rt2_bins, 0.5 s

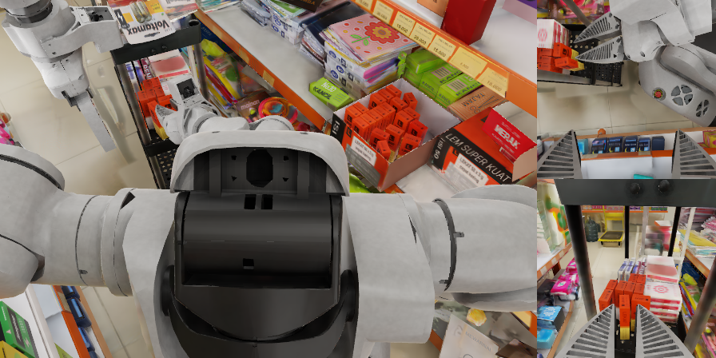R 529 246 185, 74 54 -41, 59 -81 0, 25. L 357 317 307, 16 1 -99, -86 -50 -14, 119. Camera -203 -15 840, 63 3 -78, 3 -100 -2

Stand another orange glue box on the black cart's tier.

0 121 71 128 128 127 120 146 128 128 128 128 128 128 3
